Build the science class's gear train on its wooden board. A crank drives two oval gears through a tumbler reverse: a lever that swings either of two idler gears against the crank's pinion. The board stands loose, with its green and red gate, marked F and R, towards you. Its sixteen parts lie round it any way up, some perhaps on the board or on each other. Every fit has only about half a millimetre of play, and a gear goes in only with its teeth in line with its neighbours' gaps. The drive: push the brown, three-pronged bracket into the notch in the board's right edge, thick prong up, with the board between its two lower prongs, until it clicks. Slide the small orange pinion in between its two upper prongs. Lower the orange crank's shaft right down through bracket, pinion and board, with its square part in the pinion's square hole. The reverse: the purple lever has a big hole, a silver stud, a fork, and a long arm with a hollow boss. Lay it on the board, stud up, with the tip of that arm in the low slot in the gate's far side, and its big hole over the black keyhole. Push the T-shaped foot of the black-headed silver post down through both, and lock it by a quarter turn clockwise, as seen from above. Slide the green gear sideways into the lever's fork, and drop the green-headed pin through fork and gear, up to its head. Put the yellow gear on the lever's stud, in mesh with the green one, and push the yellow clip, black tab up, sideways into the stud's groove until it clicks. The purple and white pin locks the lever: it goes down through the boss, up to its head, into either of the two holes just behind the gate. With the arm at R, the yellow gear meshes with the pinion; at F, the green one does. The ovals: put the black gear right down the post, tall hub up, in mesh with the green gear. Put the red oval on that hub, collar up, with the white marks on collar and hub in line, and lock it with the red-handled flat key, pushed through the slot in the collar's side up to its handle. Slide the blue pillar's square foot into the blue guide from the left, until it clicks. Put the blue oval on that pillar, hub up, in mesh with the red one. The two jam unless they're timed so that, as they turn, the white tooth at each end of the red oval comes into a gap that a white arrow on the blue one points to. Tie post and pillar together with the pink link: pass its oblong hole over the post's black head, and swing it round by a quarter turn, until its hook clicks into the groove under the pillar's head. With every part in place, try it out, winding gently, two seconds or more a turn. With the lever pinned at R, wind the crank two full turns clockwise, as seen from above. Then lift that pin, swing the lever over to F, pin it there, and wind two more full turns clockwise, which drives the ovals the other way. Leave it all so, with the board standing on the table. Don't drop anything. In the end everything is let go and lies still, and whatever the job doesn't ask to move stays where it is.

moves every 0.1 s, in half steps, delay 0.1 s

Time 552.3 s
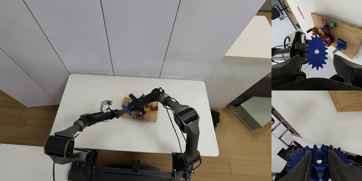C561 R486738347423561484559560446022 L478733342580544541442576531072

R521486518531502497490 L454486482519488509500
R514496527543504495490 L458500483526484517500
R509506532550504492490 L457506491532480524500
R504508533552504491490 L454508498536476527500
R501504531552502491490 L452508498533476530500
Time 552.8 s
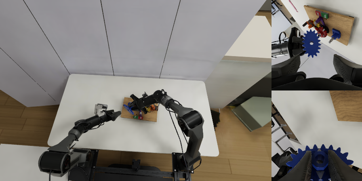C561 R489737349424565497561568459022 L470729340572542555434565538072

R499502530553502489490 L452508498533478532500
R500502533551502486490 L448510497531480534500
R500502533551502485490 L446510495528480535500
R502502533550500482490 L442508494526480539500
R502500533550500482490 L438508493521478540500
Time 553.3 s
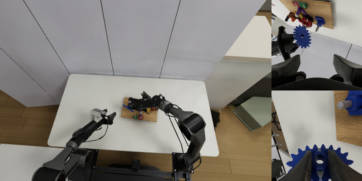C561 R489739352430569518567573484022 L460728339554539575417538540072

R503504531548500480490 L426510491513476543500
R503506531548498478490 L417512490507474544500
R504504533546504478490 L409516486494470537500
R504502535542510479490 L407516484484466532500
R505500529531510483490 L429512488484472520500
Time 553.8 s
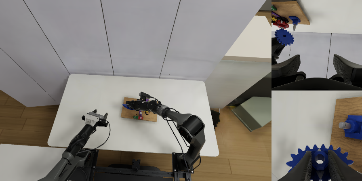C561 R488741356438569537576564506022 L445728338529543586404510527072

R507498532533514483490 L431510488480474519500
R506500536536518480490 L427506487476474520500
R506504536543516473490 L421508486466474519500
R506508534544510467490 L422510484461474516500
R509510530543506465490 L436510481459480505500
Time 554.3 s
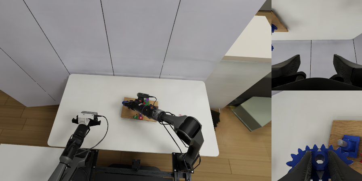C561 R488740360450565557584552514022 L429728336503557582400498505072

R509508528539502464490 L448514483460484497500
R508504524529502475490 L470514487468492495500
R508502524529502473490 L491512492480498497500
R505500527532502469490 L503510494488502498500
R503500529537502464490 L503510496492500499500
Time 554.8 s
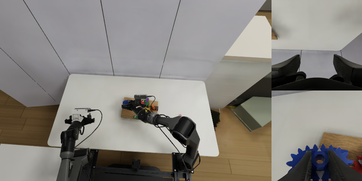C561 R488742363462561570592532523022 L420728333495571571400498495072

R503496529537504462490 L503510496494502499500
R504502525532504465490 L502508498
R506506523527504470490 L502506498
R507510519522504477490 L502504498
R505506517519504483490
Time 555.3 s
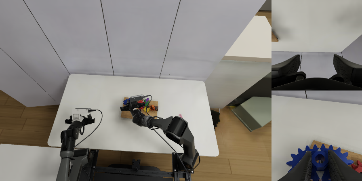C561 R489745366474554580596506527022 L420729333496573569400498497072

R501504516514502490490
R498502514513500494490
R496504513511500498490
R498502514511502498490
R500498512509502497490
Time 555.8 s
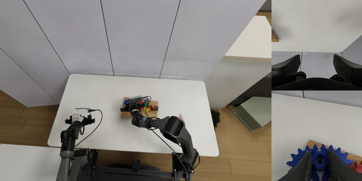C561 R489748367476552582596501527022 L420729333496573569400498496072

R500494510509502497490
R500492510509502497490
R500492510509502497490
R500492510509502497490
R498492510506502499490
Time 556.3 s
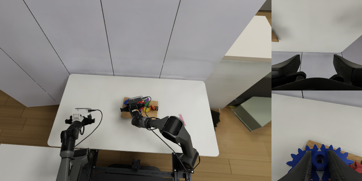C561 R489748367477551583596500526022 L420729333496573569400499496072

R497494506
R497496504
hold
hold
hold
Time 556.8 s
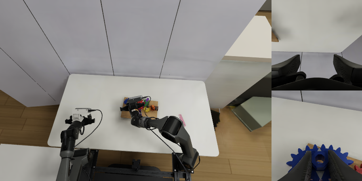C561 R489747368478549584597499526022 L420729333496573569400499496072

R500506498
R501510496496502499490
R501510496
R501508496
R502510498
R502510498
R502510498
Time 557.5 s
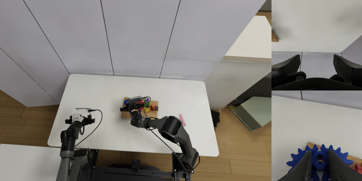C561 R489748368478550584597499525022 L420729333496573569400499496072

R502508498
R502506498
R502504498
R502504498
R502504498
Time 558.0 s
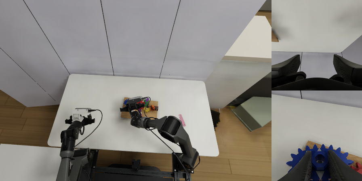C561 R489749368479550584597500525022 L420729333496573569400499496072

R502502498
R502502498
R502502498
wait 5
R502508498
R502514500
R502516500
R500522500
R502526500
R502522498
R502520500
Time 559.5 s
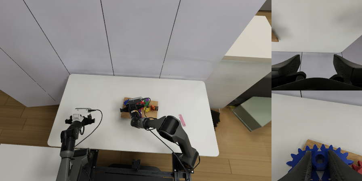C561 R489752368478550584597500525022 L420729333496573569400499496072

R502522500
R502520500
R502520502
R502522502
R502520502
